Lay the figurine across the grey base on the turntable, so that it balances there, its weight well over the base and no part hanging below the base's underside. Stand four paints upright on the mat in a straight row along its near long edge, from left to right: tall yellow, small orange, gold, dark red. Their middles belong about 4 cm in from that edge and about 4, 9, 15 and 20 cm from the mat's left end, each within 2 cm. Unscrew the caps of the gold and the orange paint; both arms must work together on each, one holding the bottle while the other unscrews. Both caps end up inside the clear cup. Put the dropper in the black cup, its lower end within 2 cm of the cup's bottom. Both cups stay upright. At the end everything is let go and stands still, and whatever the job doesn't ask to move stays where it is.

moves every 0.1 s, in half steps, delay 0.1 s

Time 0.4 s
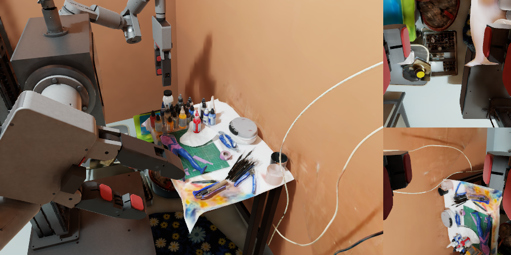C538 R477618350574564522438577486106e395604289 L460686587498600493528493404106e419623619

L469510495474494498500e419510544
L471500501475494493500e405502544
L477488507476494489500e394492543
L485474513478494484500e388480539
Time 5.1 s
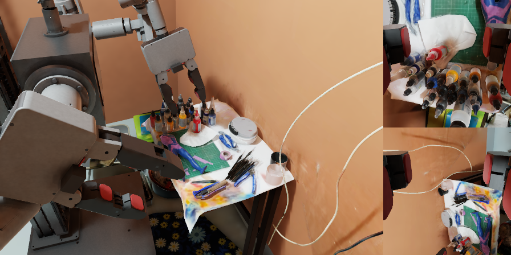C538 R477618350574564522438577486106e395604289 L490672502526596491410521462106e450605566

L464534444486492515500e498576446
L471526461490494514500e496552459
L483514478494496508500e495530478
L491506492e498512492
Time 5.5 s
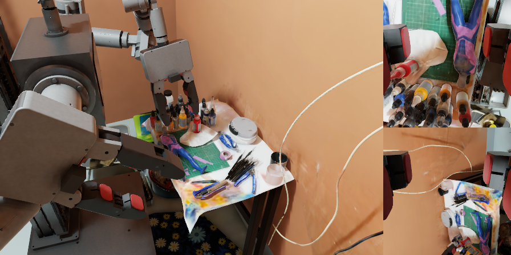C538 R477618350574564522438577486106e395604289 L484677494518597485410510457106e450617557

hold
hold
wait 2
L493526498497502497479
L487554498496502495479
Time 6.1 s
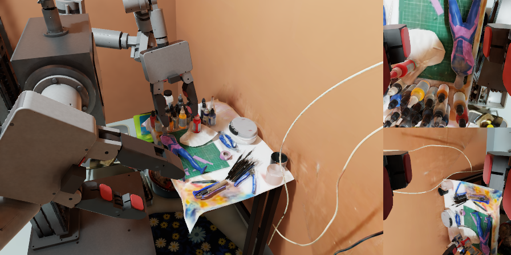C538 R477618350574564522438577486106e395604289 L484679493518597484410509457097e449620557

L478578496496502493500e480560550
L475590495495502491506e471568561
L476588497493502492506
L478582496493502492500
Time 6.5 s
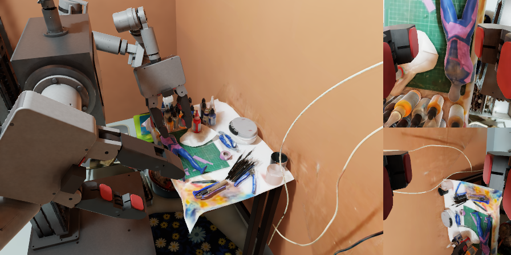C538 R477618350574564522438577486106e395604289 L479695492523595480410513458089e445633565

L485564498496502495500
L493548498
L497540499499500498505
L498536501499500498506
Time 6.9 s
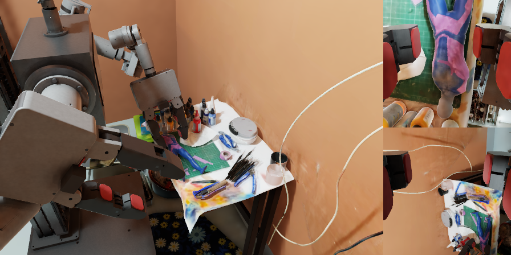C538 R477618350574564522438577486106e395604289 L477708492526594477410515459086e438644571

L498536501
L500536500
L499520498500500500460
L500506500500500500460
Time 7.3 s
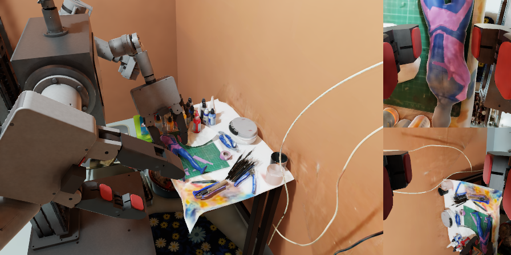C538 R477618350574564522438577486106e395604289 L477715492527594477410516459068e435648573

L500500500500500500460
L500500500500500500476
L500500500500500500486
L500500500500500500486
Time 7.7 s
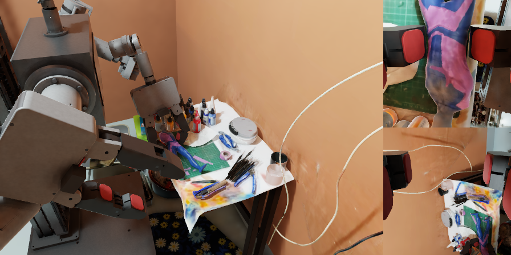C538 R477618350574564522438577486106e395604289 L477715492527594477410516459024e435648572

L500500500500500500486
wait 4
L500476500
L502450499
L508432500
L514424498
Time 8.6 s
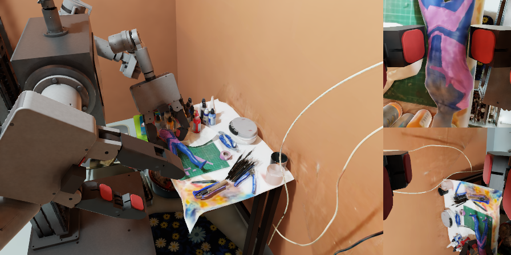C538 R477618350574564522438577486106e395604289 L477709492526594478410515459024e438645571

L530414501
L542408506499502498490
L563424514501504496490
L582442521501506496490
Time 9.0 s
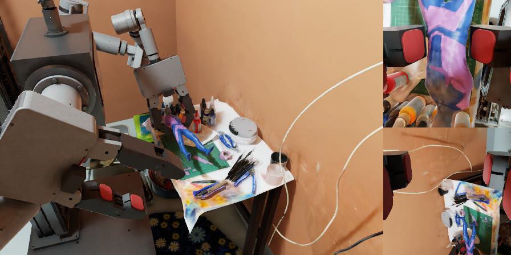C538 R477618350574564522438577486106e395604289 L484691493527594477410516460024e445633569

L592458526501506496490e513444527
L595466529500506494490e509448529
L596472533500506494490
L597478537501504496490
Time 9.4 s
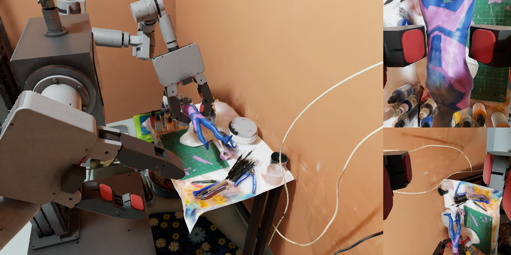C538 R477618350574564522438577486106e395604289 L504683498529593476409520464024e447622573

L595484542499504496490
L593486544499504496490
L593492549501504496490
L593494549501504496490
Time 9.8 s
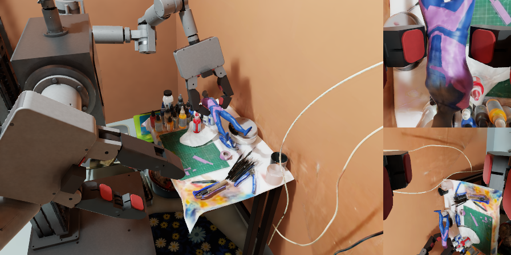C538 R477618350574564522438577486106e395604289 L524680508531592476408522468024e448615574

L591498551501504496490
L589500552
L576522543499502498490
L563542533
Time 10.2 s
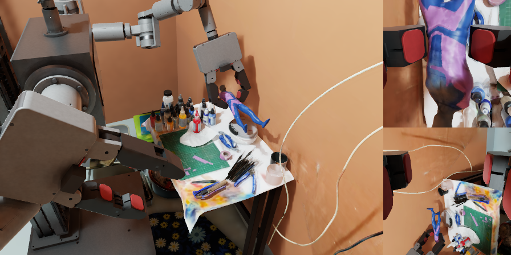C538 R477618350574564522438577486106e395604289 L546680521533591475408525470024e450609571

L539558519
L523570507e499526496
L511560503e497524505
L506544500e496524508
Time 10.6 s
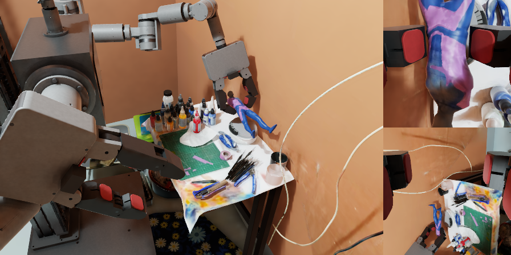C538 R477618350574564522438577486106e395604289 L551693524533591475408525471024e450610567

L502534499
L502530499e495522510
L500518500
L500504500e499508509
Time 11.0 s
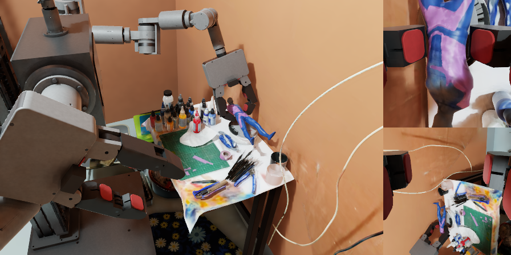C538 R477618350574564522438577486106e395604289 L551701523532591475408524471024e450614567

hold
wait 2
L500502500499500498540
L499502498499500498540
L500502500500500500540
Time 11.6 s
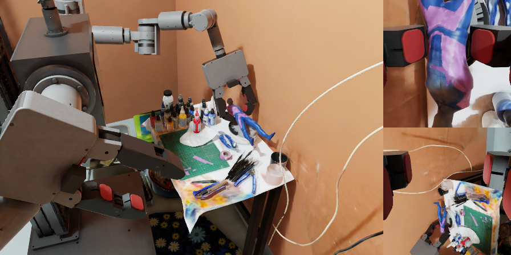C538 R477618350574564522438577486106e395604289 L551700523533591475408525471042e449614568

L500502500500500500522
L500500500500500500514
L500498500
L500496500
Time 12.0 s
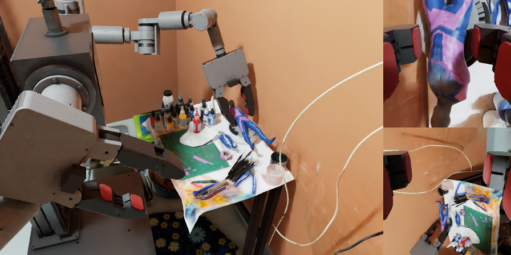C538 R477618350574564522438577486106e395604289 L552700524533591475408525470078e449614568

L500494500
L500488500500500500506
L500484500
L500476500
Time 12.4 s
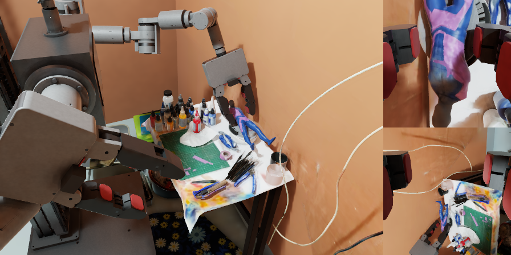C538 R477618350574564522438577486106e395604289 L552699524533591475408525470083e450613568

L500468500
L495452497e500464508
L490442495500502500508e500460513
L467446481498498507527
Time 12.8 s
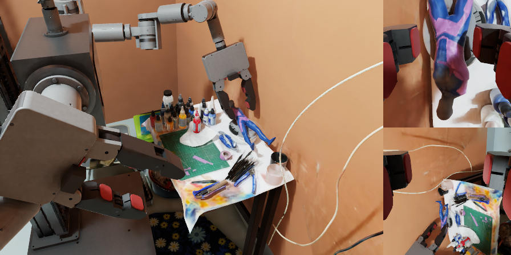C538 R477618350574564522438577486106e395604289 L551690522533591474408525471084e450608568

L444452469498492515525
L427482460498490521506
L420508450498490526500
L420528451497490524500
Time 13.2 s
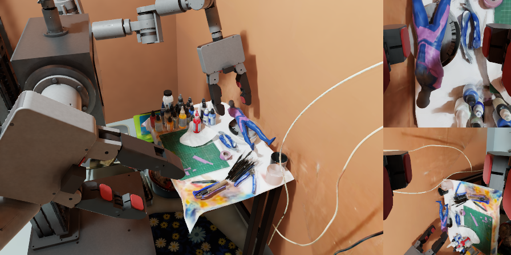C538 R477618350574564522438577486106e395604289 L539683516524594475407514465106e450601565

L426536450498492520500
L436552457499496511500
L444568461499498504500e495554544
L455564470
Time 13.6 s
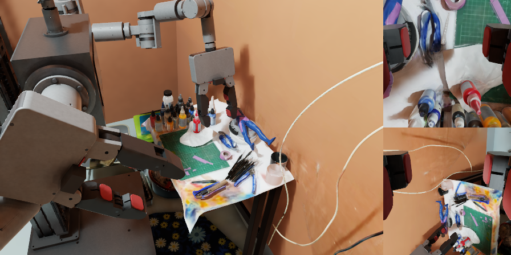C538 R477618350574564522438577486106e395604289 L524692505514596474408502460106e450606563

L463554476
L481530487
L496510499
hold
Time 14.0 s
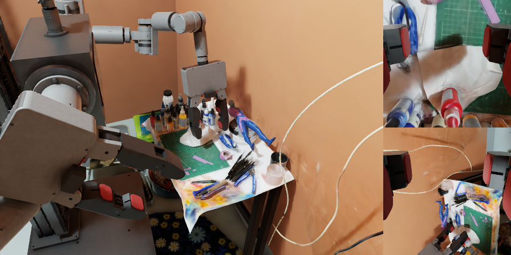C538 R477618350574564522438577486106e395604289 L517702501512596474408501460106e449614568

hold
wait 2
L501512470495500504500
L502526439491500505500
L502532430489500505500
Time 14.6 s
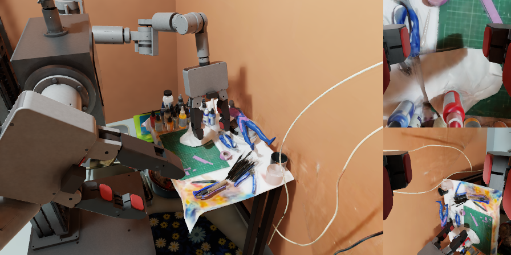C538 R477618350574564522438577486106e395604289 L518703498512595472409500459106e450614566

L501534435490500507500
L503540463495500504500
L507542487
L504526499
